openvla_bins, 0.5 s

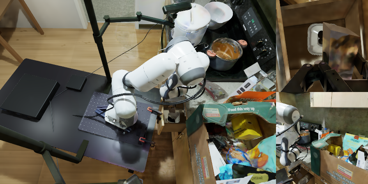R 273 106 1299, 8 70 71, -98 -5 17, 50. Camera 1513, 0 -48 -88

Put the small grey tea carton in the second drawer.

126 128 144 136 125 128 36
